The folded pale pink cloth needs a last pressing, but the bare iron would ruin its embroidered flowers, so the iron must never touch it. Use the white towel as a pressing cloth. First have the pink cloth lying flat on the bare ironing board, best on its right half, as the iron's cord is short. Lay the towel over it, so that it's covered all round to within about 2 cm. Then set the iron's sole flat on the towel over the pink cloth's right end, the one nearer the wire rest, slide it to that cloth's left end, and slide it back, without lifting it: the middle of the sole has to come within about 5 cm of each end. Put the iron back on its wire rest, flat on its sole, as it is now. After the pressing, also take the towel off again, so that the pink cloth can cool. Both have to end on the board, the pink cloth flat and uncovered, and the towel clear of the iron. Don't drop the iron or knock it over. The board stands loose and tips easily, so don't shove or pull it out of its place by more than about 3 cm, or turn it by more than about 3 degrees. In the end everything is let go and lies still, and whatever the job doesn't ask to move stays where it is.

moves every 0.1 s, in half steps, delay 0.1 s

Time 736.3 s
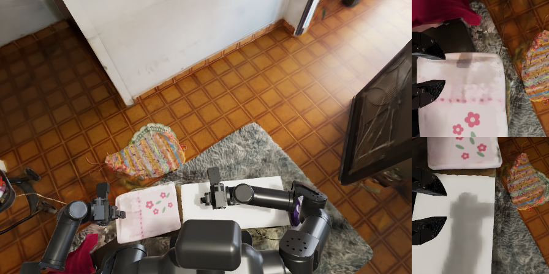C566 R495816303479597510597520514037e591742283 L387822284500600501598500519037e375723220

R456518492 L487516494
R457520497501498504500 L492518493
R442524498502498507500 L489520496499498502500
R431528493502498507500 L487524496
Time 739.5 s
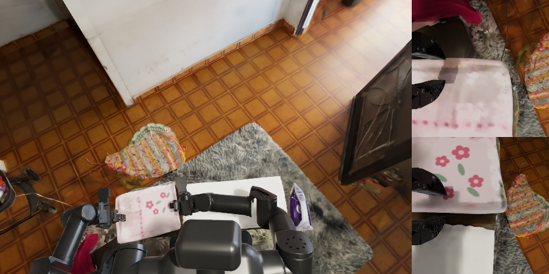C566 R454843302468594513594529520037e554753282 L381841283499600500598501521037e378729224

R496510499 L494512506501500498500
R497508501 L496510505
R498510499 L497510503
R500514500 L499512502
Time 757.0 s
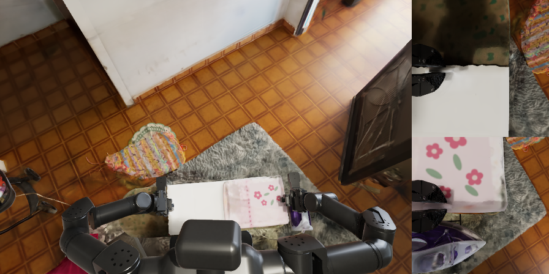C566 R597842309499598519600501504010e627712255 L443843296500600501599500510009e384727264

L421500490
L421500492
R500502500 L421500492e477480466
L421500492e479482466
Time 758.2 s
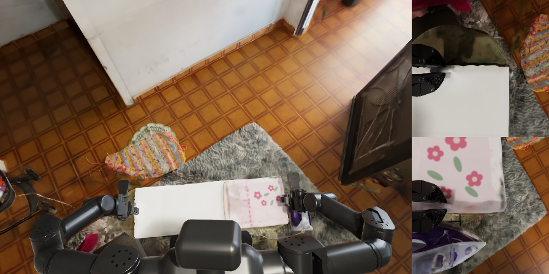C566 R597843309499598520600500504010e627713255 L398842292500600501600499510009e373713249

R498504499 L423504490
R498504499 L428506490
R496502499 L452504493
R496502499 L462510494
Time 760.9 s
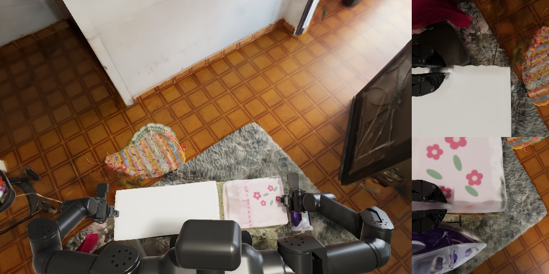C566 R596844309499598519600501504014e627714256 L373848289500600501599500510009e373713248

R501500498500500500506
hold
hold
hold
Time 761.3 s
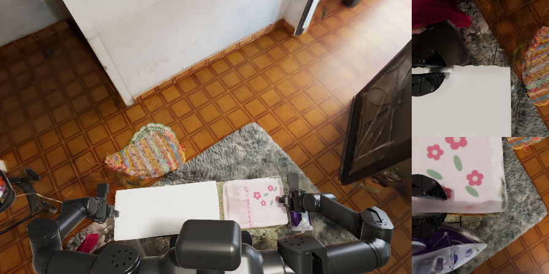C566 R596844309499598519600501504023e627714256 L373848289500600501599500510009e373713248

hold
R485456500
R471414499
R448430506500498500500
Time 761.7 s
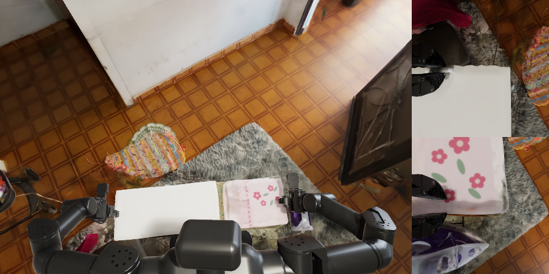C566 R595839307499598518600500503023e628712255 L373848289500600501599500510009e373713248

R432468504
R418490495496498501500
R444494499
R444494503497498503513
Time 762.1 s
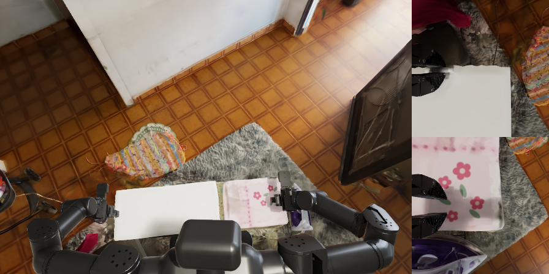C566 R583833307500599517600499504023e627711256 L373848289500600501599500510009e373713248

R437498499496498501513
R418498499496498501510
R443498501
R443498501497498501500
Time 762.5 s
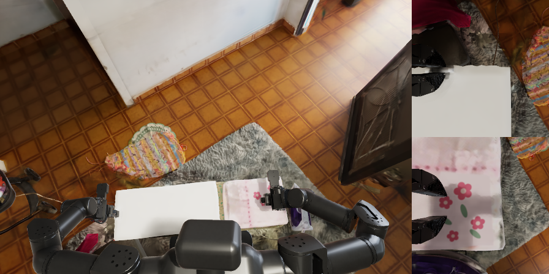C566 R571833306500599514600499505035e624717260 L373848289500600501599500510009e373713248

R437498499496498501500
R419498497495498503500
R446498500
R446498500497498501500
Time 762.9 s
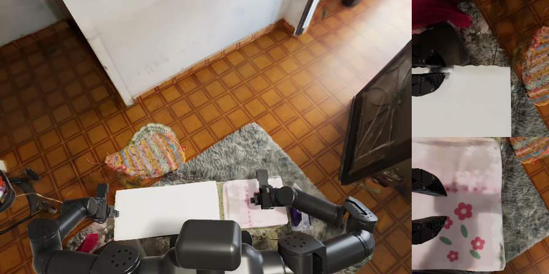C566 R557832305499599511600500506035e619725264 L373848289500600501599500510009e373713248

R438500497496498499500
R419500497496498501500e459554518
R446500498e470540509
R447500496495500503500
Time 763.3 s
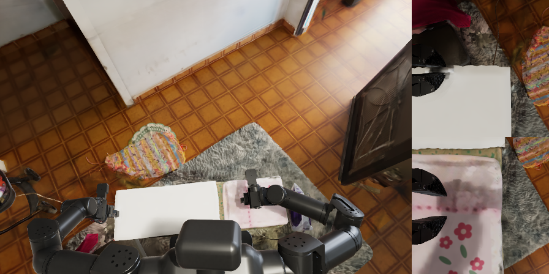C566 R547832305500600509600499507035e614731268 L373848289500600501599500510009e373713248

R439500495494498500500
R419498497496498501500
R446500500
R448500498496498501500
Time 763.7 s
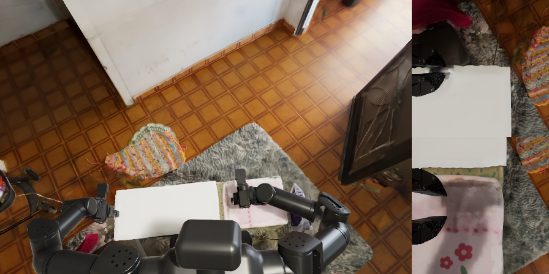C566 R535832304500600505600500508035e606738271 L373848289500600501599500510009e373713248

R440500498494498500500
R422498496494498500500
R448500498
R448506498
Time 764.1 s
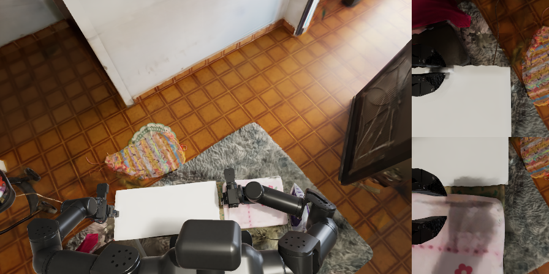C566 R523832303500600502600500509035e598744275 L373848289500600501599500510009e373713248

R442514498
R428514494e445516527
R453510498e462504526
R479522502
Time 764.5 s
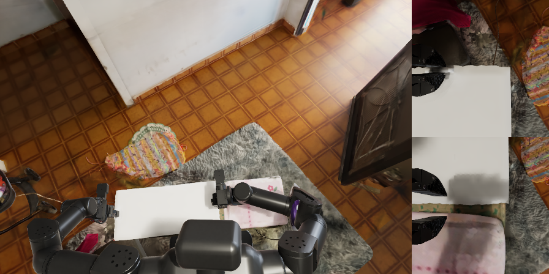C566 R511834302500600501600500509035e589747278 L373848289500600501599500510009e373713248

R493536502
R498538499
R497530497
R498524499
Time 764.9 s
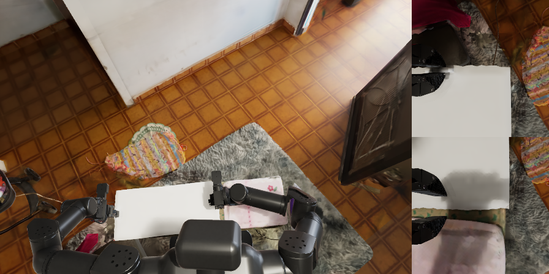C566 R509840302500600502600500509035e586748280 L373848289500600501599500510009e373713248

R498518499e493496510
R499516497e494494511
R497514501
R497514501
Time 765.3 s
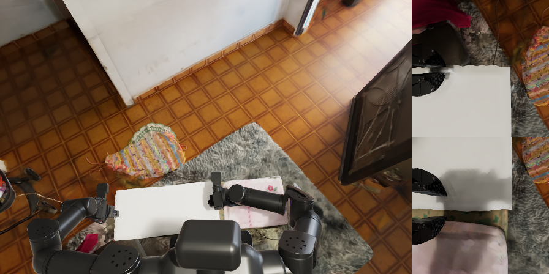C566 R509844302500600501600500509035e584748280 L373848289500600501599500510009e373713248

R497514503
R499510502
R500504500
hold
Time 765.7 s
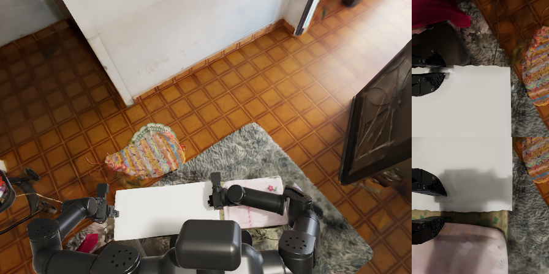C566 R509846302500600501600500509035e583749281 L373848289500600501599500510009e373713248

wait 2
R501506503497498501500
R502510507
R505510512
R500510506
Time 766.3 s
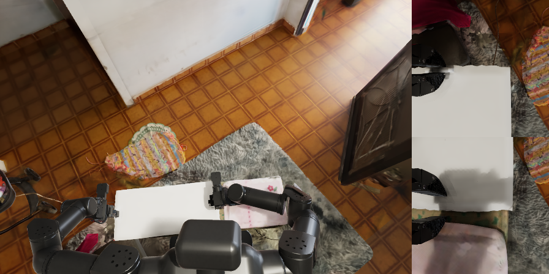C566 R509848303500600500600500510035e583748281 L373848289500600501599500510009e373713248

R499512502
R499508502
R500510500
R500514500
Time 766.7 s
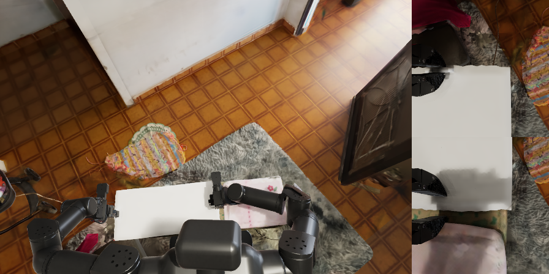C566 R509850303500600500600500510035e582749281 L373848289500600501599500510009e373713248

R501512498
R500500500
R500500500
R500498500
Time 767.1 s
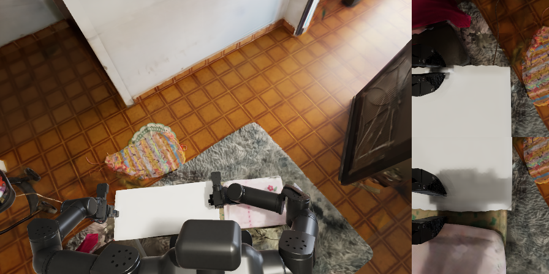C566 R509850304500600501599500510035e581749281 L373848289500600501599500510009e373713248

R502498501
hold
R500498500500500500465
R500496500500500500465
R504498501500500500473
R498500499499500502490
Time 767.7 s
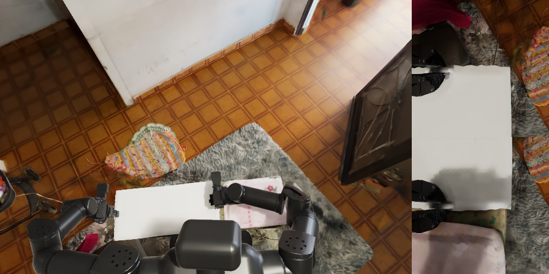C566 R509850304500600501599500510010e582749281 L373848289499600501599500510009e373713248

R498498499499500502491
R498498499500500500491
R492482499500500500491 L506482500
R488466498 L510464501
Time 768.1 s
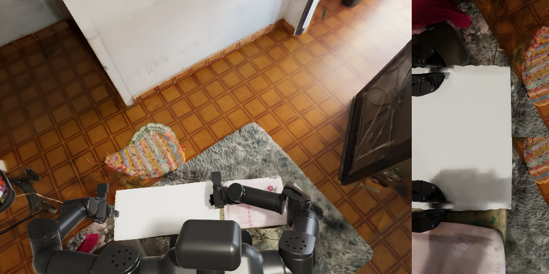C566 R510849303501600500599499510009e582748282 L373847289499600500599501510009e372712247

R483440501 L513440506
R482424503 L518426508
R484412505 L516416509
R490412505 L508412509
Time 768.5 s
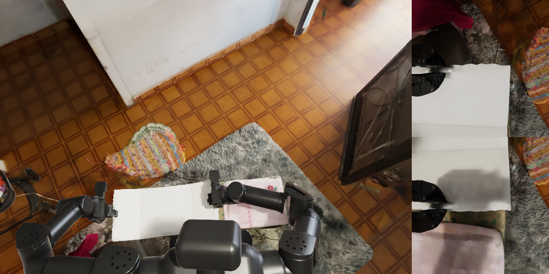C566 R507838302500600500599500510009e584747283 L375836289500600500599500510009e370706243

R494410506 L503410509
R498412508e521464528 L497410510
R501446509e514472523 L493446508
R505480510 L493480508
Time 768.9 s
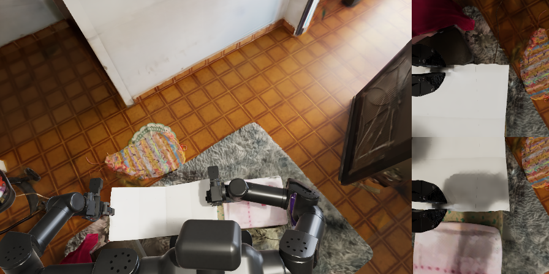C566 R505821302499600500599501510009e587743285 L377819289500600500599500510009e368699236

R508500502 L496498501
R505500504 L495498503
R505500504 L493498502
R505500504 L493498502
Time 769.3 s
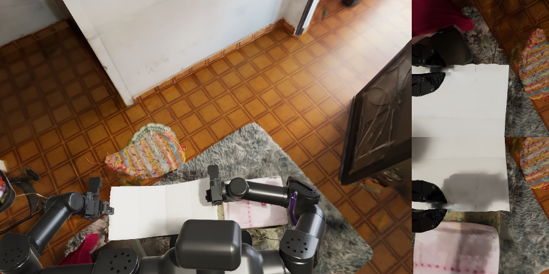C566 R505820303499600500599501510009e588741286 L377818289500600501599500510009e368698236

R504500501 L494498500
L496498501
hold
hold
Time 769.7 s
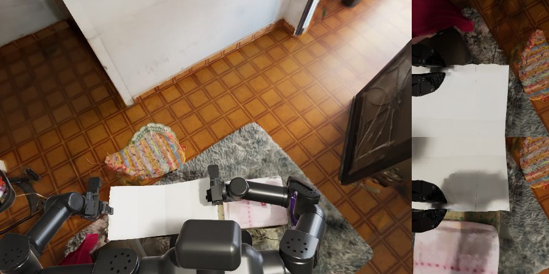C566 R506820303500600501599500510009e588741286 L376818290500600501599500510009e368698236

hold
hold
R530500503 L530504505498498499492
R560498504 L558508508
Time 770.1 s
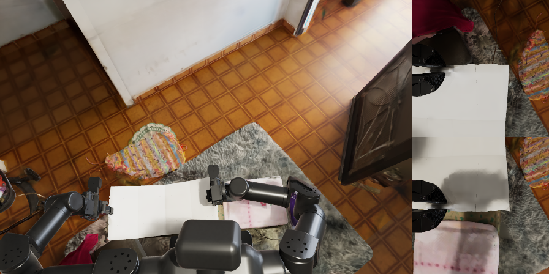C566 R507820303500600501599500510009e589741286 L377818290499600500599501511009e368698236

R574498505 L580512513
R542498499e537466501 L549508505
R544498499500502500491e537462501 L549504505
R560496502 L559502506
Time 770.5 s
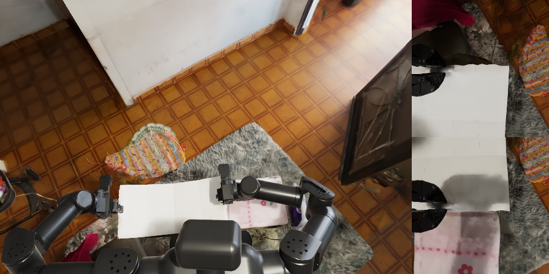C566 R518820304500600501600500509009e598735284 L388819292500600500599500511009e369700239

R577498503 L581502509
R544498499 L549502503
R544498501 L547504504
R556498501 L559504506
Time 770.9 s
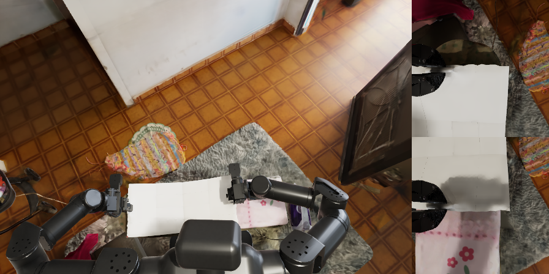C566 R530820305500600501600500509009e606729281 L399819293500600500599500511009e369703242

R577498503 L581504509501502498492
R544498501 L549502505
R543498503 L547504504
R556498503499502502491 L559504506
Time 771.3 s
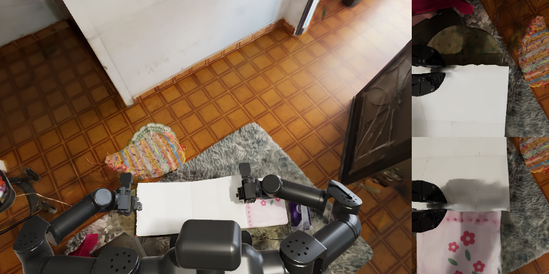C566 R541819305500600501600500509009e613724277 L410820295500600500599500511009e370706246

R577498503 L581504509501502498492
R547498502 L549504503
R547498504 L549504503
R559498506 L560506504
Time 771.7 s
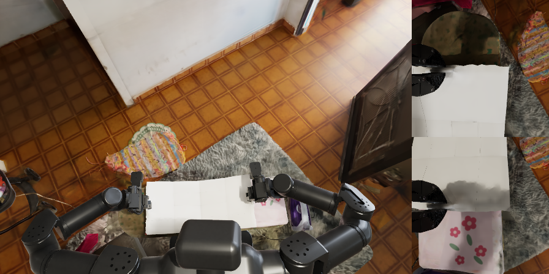C566 R552819306499600500600501508009e619718272 L422820296499600500599501510009e373710251

R580500506 L581506509499502497492
R549500503 L549504503e515530517
R547498504 L547504504e516532516
R557498506 L560508504
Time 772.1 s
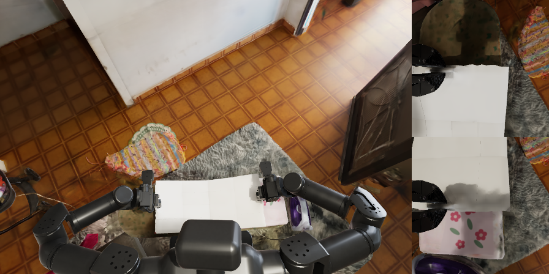C566 R563819306499600500600501508009e623713268 L433821298500600500600500509009e376715256

R580498506501502498491 L579508510501502498492
R549498503 L549504505
R549498505 L547506504
R559498506 L560508504
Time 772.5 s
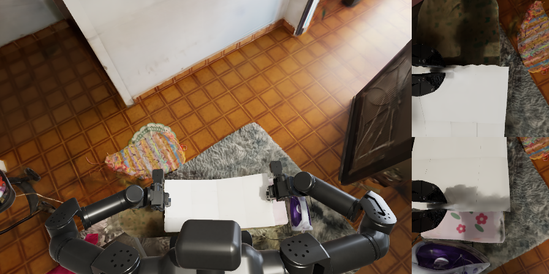C566 R574818307499600500600501507009e626709264 L445822299500600500600500509009e380721261

R580498506 L579510508
R549500503501502498491 L547508504
R547508502 L544514501
R558518504 L554520500
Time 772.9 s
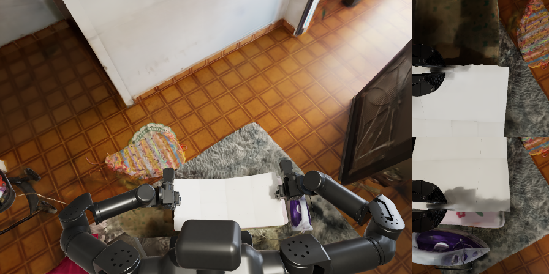C566 R585818308499600501600501507009e628705261 L456823301500600500600500508009e386727267

R575522501 L573522500
R555542499 L551542499
R537562497 L532564498
R523568495 L519570493
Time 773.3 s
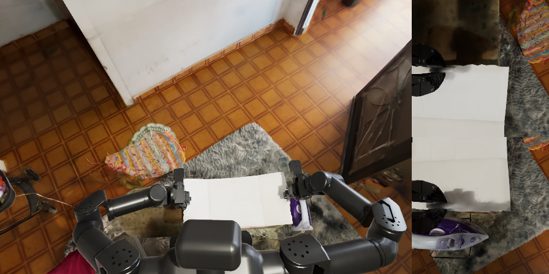C566 R597824310500600502600500507009e628705260 L467829302500600501600500508009e394733271

R513544493 L514544494
R504536493 L499534496
R499538496 L492536498
R496540492 L489536494
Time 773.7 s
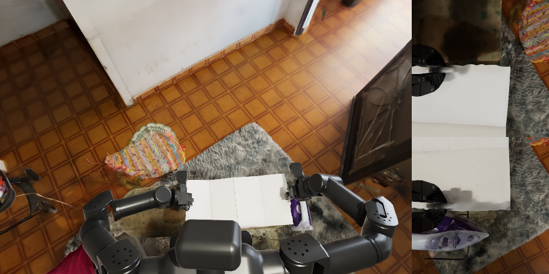C566 R600833310500600502600499506009e626709262 L468839302500600500600500509009e398737272

R496532492 L495530496
R496526492 L497524497
R494522494 L497520497
R494520494 L497516497
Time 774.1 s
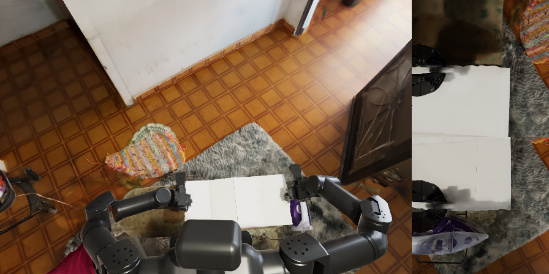C566 R601838310501600502600499506009e625712263 L466844301500600500600500509009e399739272

R494518494 L499516496
R494518492 L499516496
R494520492 L499516497
R494514492 L499510497
